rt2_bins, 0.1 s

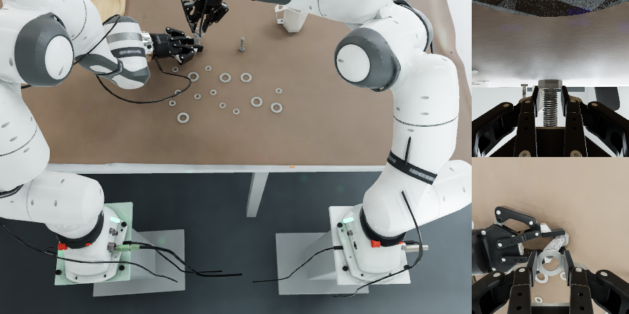R 564 100 92, -12 32 -94, 30 -89 -34, 35. L 557 111 21, 38 -83 -42, 91 41 1, 31. Camera -219 6 985, 37 -2 -93, 0 -100 2

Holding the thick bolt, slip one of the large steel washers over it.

0 128 128 126 128 128 128 255 128 128 128 128 128 128 255
